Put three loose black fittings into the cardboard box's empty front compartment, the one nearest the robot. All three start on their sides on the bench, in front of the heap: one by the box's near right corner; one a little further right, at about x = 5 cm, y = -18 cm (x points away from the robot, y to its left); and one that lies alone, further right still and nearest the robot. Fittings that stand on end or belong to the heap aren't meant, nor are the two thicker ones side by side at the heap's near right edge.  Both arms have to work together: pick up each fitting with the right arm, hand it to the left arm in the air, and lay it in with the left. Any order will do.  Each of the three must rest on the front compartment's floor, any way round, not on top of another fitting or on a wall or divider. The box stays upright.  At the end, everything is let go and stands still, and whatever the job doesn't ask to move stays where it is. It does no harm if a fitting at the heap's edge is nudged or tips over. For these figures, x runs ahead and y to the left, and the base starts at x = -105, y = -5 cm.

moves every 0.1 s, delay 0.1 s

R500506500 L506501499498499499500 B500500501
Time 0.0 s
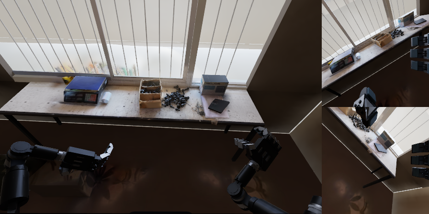C545 R618688369481576562402490483114e611648261 L395698359468535588594502533114e381647268 E500545

R497511500 L515503498495499497500
R496513500 L517503498495498496500
R496512500 L516503498495498496500
R496506501 L511502498497500498500
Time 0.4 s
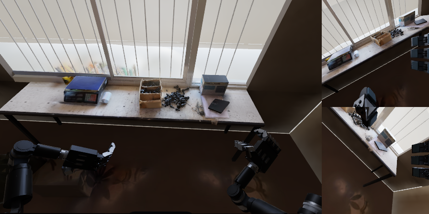C545 R620694368482576562402490483114e608648263 L399698358467541585593500536114e383647269 E500545

R496506501 L511502498497499498500
R496511501 L514503497495498497500
R496513501 L517503498495499497500
R495512501 L517503498495499497500
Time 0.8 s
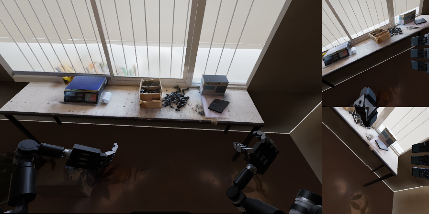C545 R620697368482576562402490483114e604648265 L403699357467547582593499538114e386647271 E500545

R495506501 L511502499497499498500
R495506501500499500460 L510502499497499498460
R496511501501499500460 L514503498495498497460
R495512501501499500466 L517502498495498496461
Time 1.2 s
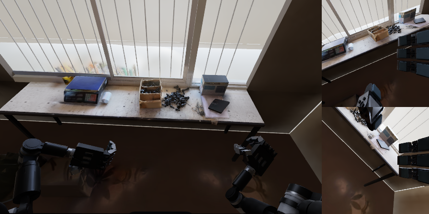C545 R620703368482576562402490483073e597647270 L408700356467554577592499540073e389648273 E500545

R494511502500500500462e496511501 L517502497495499496460
R495507502e505511496 L511503499498500498500
R497508501 L511503499498499498500
R497512501 L514503498495498497500
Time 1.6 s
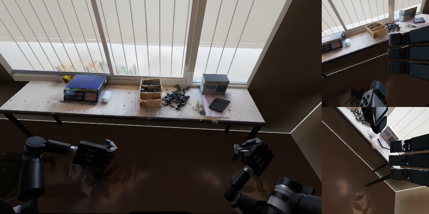C545 R620701370481576562402489483037e593644275 L414696355467560572590498543035e394645274 E500545

R496514501 L516504498495499497500
R496514501 L517504498495499497500
R496508501 L511503499497499498500
R497508501 L511503499498499498500
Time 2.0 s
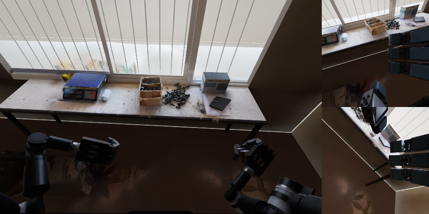C545 R622704371481576562402490482037e595646277 L421694354467567566588497547035e400647276 E500545

R497511501 L515503498496499497500
R496513501 L517504498495499496500
R496513501 L516504498495498496500
R496508501 L511503499497499498500
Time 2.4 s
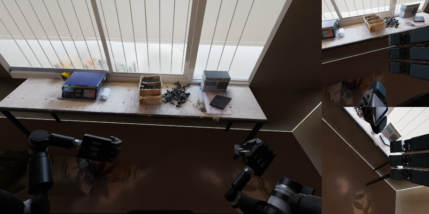C544 R623704370481576562402490482037e595645275 L426690352468573561587497549035e404645277 E500545

R496508501 L511502499497499498500
R496511502e502513498 L515502498496499497500
R497514501e503516497 L517504498495499497500
R496514501 L516504498495498497500
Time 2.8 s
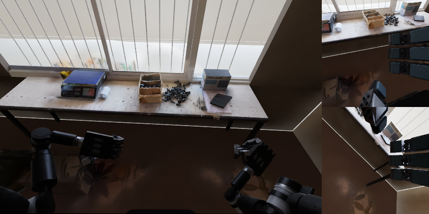C544 R621703370481576562402490483037e593644276 L429686353470577557586497550035e405644280 E500545

R496508501 L510502500498499498500
R496508501 L511503499497499497500
R497511501 L515503498495499497500
R497514501 L517503498495499497500
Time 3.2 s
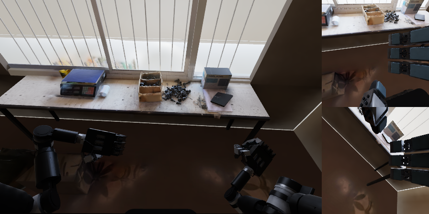C545 R620702370481576562402490483037e592644276 L432681352472582550585497553035e408642283 E500545

R496514501 L517503498495498496500
R496508501 L511503499498499498500
R496507501 L510503499498499498500
R496511501 L514502498496499497500
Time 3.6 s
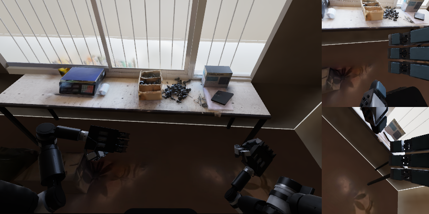C545 R621701371481576562402490483037e594643277 L438676351474586544583497556035e414640284 E500545

R497514501 L517503498495499496500
R497514501 L517503498495498496500
R496508502 L511502499497499498500
R496508501 L510503500497500498500
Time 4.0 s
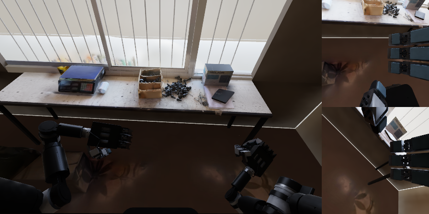C545 R623703370481576562402490483037e595645276 L445674349477590536581498558035e419640285 E500545

R495511501e503513497 L514503498496499497500
R496514501e504516497 L516503498495498497500
R497513501 L517503498495498497500
R497507501 L510502500
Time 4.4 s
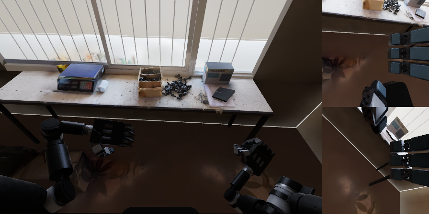C545 R619701373481576562402489483037e591642279 L447668351479593529580499560036e419636290 E500545

R496508501 L511502499498499498500
R496511501 L515502498496499497500
R496514501 L516504498495499496500
R497514502 L516503498495498496500
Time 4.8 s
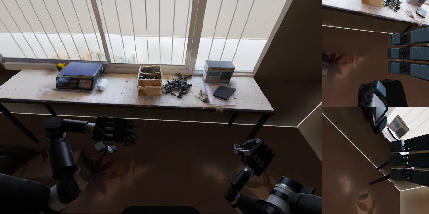C545 R615701370481576562402490483037e587642276 L446664348481595525579499562036e418634288 E500545

R497508502 L511502499497499498500
R496508501 L511502499497499498500
R496511501 L514502498496499497500
R496514501 L516503498495499497500
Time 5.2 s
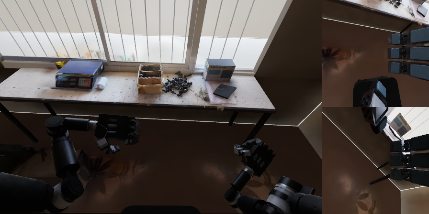C545 R620702369481576562402490483037e592643276 L455661346485597517577501564036e427633288 E500545

R496514501 L517503498495498497500
R496508501 L511502500498499498500e501509497
R497507501 L510502499498499498500e499510497
R496511501 L514502498496498497500
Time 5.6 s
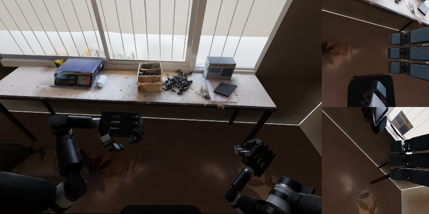C545 R621701370481576562402490483037e592642277 L461656346488599510575502566036e430630289 E500545

R496508501 L511502499497499498500
R496508501 L506501500
R497511501 L506500500499500499500
R497514501 L505501500e498514501
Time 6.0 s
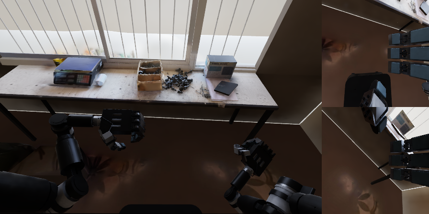C545 R619703369481576562402490483037e592644275 L463655345490599506574503567036e431632288 E500545

R496514501 L503500500e496516501
R496513501 L502501501
R496512501 L503501500
R496511502 L503500500
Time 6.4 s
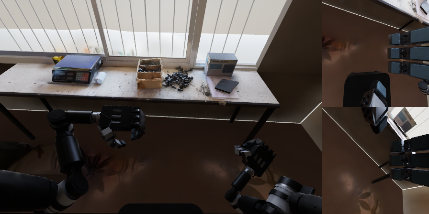C545 R620701369482576562402490483037e591642275 L463648345491599505574504567036e430629289 E500545

R496511501 L503500500
R496509501 L502498500e496511502
R496508502 L501497500e494511502
R496507502e498507500 L500497500
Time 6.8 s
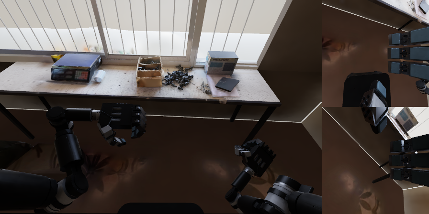C544 R620700369482576562402490484037e589640278 L463642347491599505575503566036e429627293 E500545

R496507501e500509498 L500497500
R496506501 L500496500
R496505501 L501497500
R496503502e496500503 L500497499
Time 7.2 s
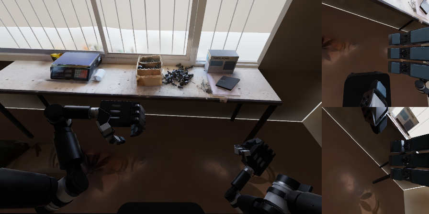C545 R620702372481576562402490482037e591643280 L464642347491599505574503567036e431629293 E500545

R496503502 L500497500e494507502
R496504502 L500497500e493506501
R497504501 L499498500
R496503501
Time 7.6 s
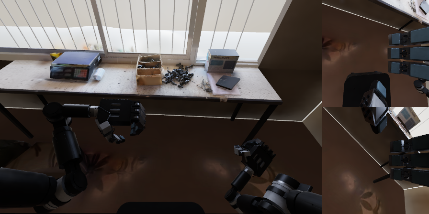C545 R619703371481576562402490483037e589642280 L464640347491599505574503567036e429629294 E500545

R496502501
R496502501
R496502502
R497501502
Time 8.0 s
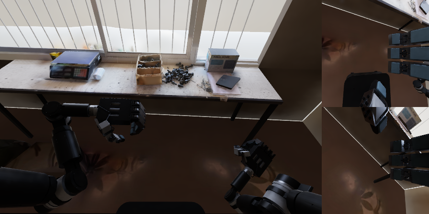C545 R617701368481576562402489483037e587640278 L462637345491599505575503566036e427628292 E500545

R497502501
R496502501 Le495505500
R496502502 Le494506500
R496502502
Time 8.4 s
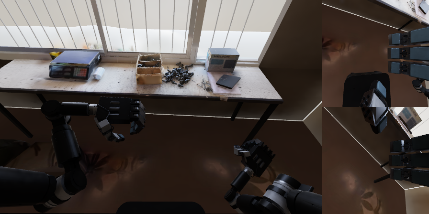C545 R617701368481576562402489483037e587640278 L462635345491599505575503566036e426628293 E500545

R496502501
R496502501
R496501502
R497502502
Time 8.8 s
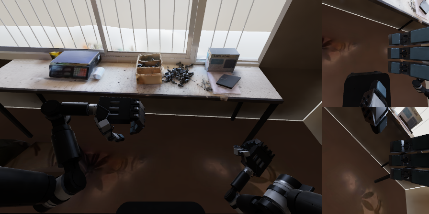C545 R617702368481576562402489483037e587640278 L462635345491599505575503566036e426628293 E500545

R497502501
R496501501
R496500501
R496500501
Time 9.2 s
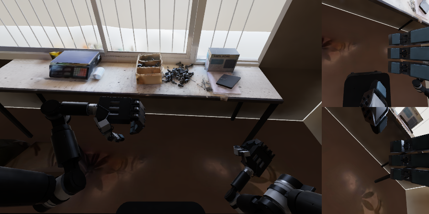C545 R617702368480577561402489483037e587640279 L462635344491599505575503566036e425628293 E500545

R497501501
R498501501
R499502500
R499502500
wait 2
R498500501500499500500e500501500
R493500502501498501500e500501499
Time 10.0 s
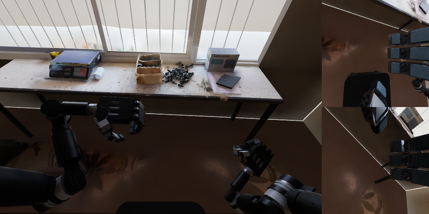C545 R616702368480576561402489482037e587639279 L462635344491599505575503566036e425628293 E500545

R487499505501496502500e500501499
R480498508502494503500e501501499
R474496510503492503500e501501498
R468494511503490504500e501502497
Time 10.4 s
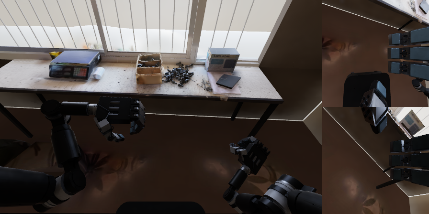C545 R610700372473574562404486475037e587640278 L462635344491599505575503566036e425628293 E500545

R461492512504488505500e503502495
R456489512505487505500e502502496
R453487510505486505500e501502496
R449483509505484505500e505503494
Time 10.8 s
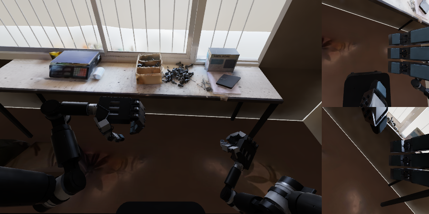C545 R593696377457567560412482457037e587640277 L462635344491599505575503566036e425628293 E500545

R444480507506483505500e504502495
R444477504507482504500e500501498
R442473501508481504500e501502495
R441470496509481504500e501502495
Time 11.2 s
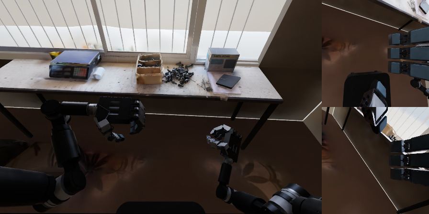C545 R568686380437557552428481433037e589641274 L462635344491599505575503566036e425628293 E500545

R441468492508481503500e502502493
R441466489509480501500e503502491
R444465484510479500500e502501494
R447468479509480499500e502502491
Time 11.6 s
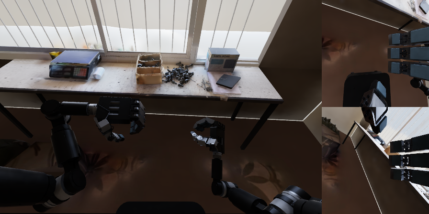C545 R544672377422548540449488415037e589641272 L462635344491599505575503566036e425628293 E500545

R450469476509481497500e502502492
R454472473510481496500e503502493
R458476470510482495500e503502494
R462479469510483493500e503502492
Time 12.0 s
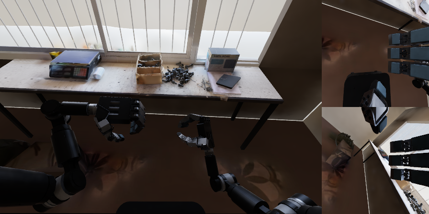C545 R522658367414546521477503403037e590642268 L462635344491599505575503566036e425628293 E500545

R466484469510484491500e503502491
R471491470510485489500e503502492
R476496472509486487500e504502492
R481502475509489486500e504502491
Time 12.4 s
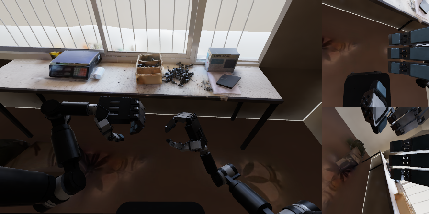C545 R505649352418556506507520402037e591643265 L462635344491599505575503566036e425628293 E500545

R487507479509491485500e503501492
R491510482508492484500e504501492
R496514487508494483500e504501492
R501518492507496483500e503501493
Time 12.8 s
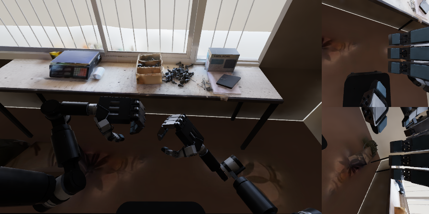C545 R499652343432573503526529408037e593643261 L462635344491599505575503566036e425628293 E500545

R506520497507498483500e503501493
R511521501507499483500e503501494
R514521505506500483500e503501494
R518520509506502483500e503501494
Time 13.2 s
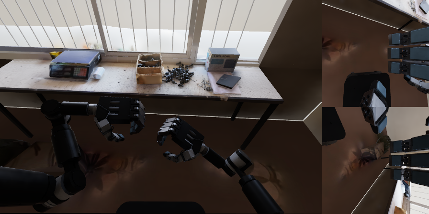C545 R501659342452587509537530412037e594643258 L462635344491599505575503566036e425628293 E500545

R522519512506504483500e503501493
R524518513505504484500e503501494
R526516515504505485500e503501495
R527513516504506486500e503501495
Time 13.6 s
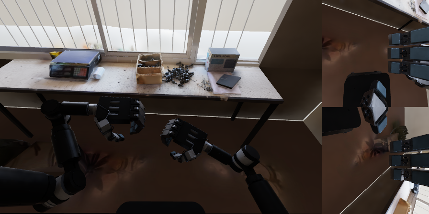C545 R510666346475595518540527412037e595643256 L462635344491599505575503566036e425628293 E500545

R528511516504505487500e503501496
R527510515504505489500e502500497
R526508514504506490500e502500496
R524506512502505491500e502500496
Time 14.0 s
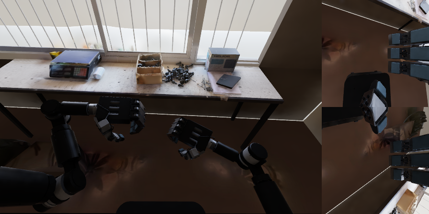C545 R520669352491597524538525411037e596643254 L462635344491599505575503566036e425628293 E500545

R520504511502504493500e501500498
R517504509502504494500e501500498
R513503506501503496500e501501498
R509502504501502498500e501501499
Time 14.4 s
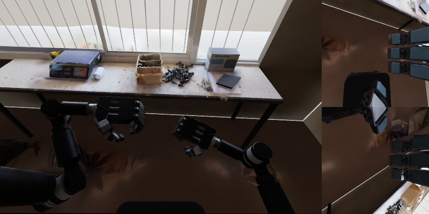C545 R528671356504596527535524409037e597643253 L462635344491599505575503566036e425628293 E500545

R505502502e500501500
R503502501
R502502501
R502502501
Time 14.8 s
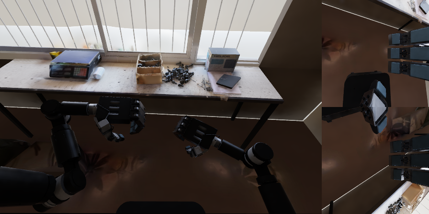C545 R529671356505596528534525409037e597643252 L462635344491599505575503566036e425628293 E500545

R503501501
R502501501
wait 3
L501500502e499501500
L503497506502499499500e494503501
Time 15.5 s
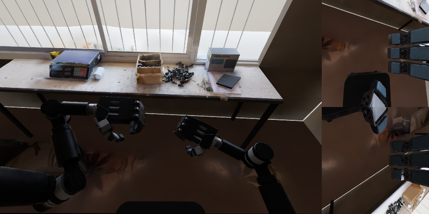C545 R530671357505596528534525409037e597643252 L462635345491599505575503566036e425628293 E500545

L505494510504499499500e488506500
L508492513505499499500e481508502
L511491513505499498500e476509502
L514490511504499497500e471510502
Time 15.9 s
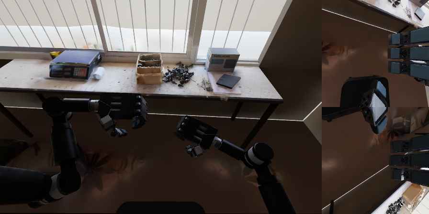C545 R530671357505596528534525409037e597643252 L465631349493599511574498567036e419630294 E500545

L517491507502500496500e467509502
L518493502500501495500e464508502
L518496497498501495500e461507501
L517500492495500496500e459505500
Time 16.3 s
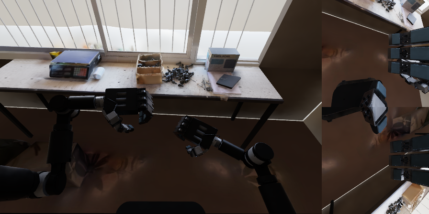C545 R530671357505596528534525409037e597643252 L472627352499599514574492567036e407633295 E500545

L514505489492500496500e459503500
L511510487490499497500e460501499
L508514486488498498500e461499499
L504517488488498499500e465497499
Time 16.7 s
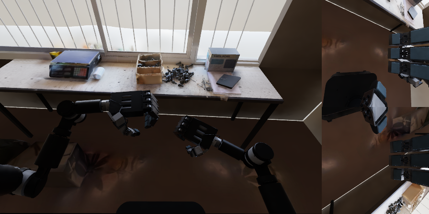C545 R530671357505596528534525409037e597643252 L479629346505600500573496568036e388634295 E500545

L501517490489498500500e470496499
L499516491490497500500e475496499
L498513494492497500500e481497498
L499508497496499500500e489498500
